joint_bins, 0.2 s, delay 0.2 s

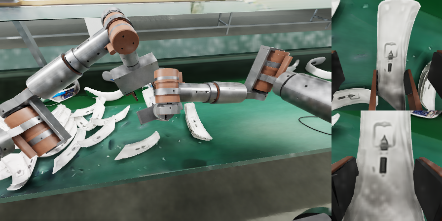R joints -10 87 17 -95 31 107 73, 613 -57 97, 74 3 -68, 17 -97 14, 46. L joints -163 -105 143 -68 -40 103 -89, 647 -23 166, 28 -18 -94, 20 -95 25, 71. Torso joints 333. Base. Head -10 43. Camera 149 -15 532, 72 -13 -68, -18 -98 0

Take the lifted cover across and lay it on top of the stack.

128 128 128 128 128 128 128 154 132 136 122 113 127 128 126 254 128 128 128 128 128 128
